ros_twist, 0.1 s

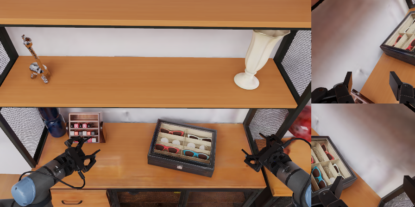R 519 -404 363, 88 31 -37, 47 -70 53, 88. L 525 226 330, 79 -52 -34, -61 -54 -59, 58. Camera -9 -7 1173, 67 -2 -74, -1 -100 2

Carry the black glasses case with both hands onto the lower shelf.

right_twist: {linear: {x: 0.041, y: 0.010, z: -0.183}, angular: {x: -0.41, y: 0.00, z: 0.29}}
right_gripper: {position: 0.088}
left_twist: {linear: {x: 0.103, y: -0.139, z: -0.164}, angular: {x: 0.33, y: -0.07, z: -0.43}}
left_gripper: {position: 0.057}
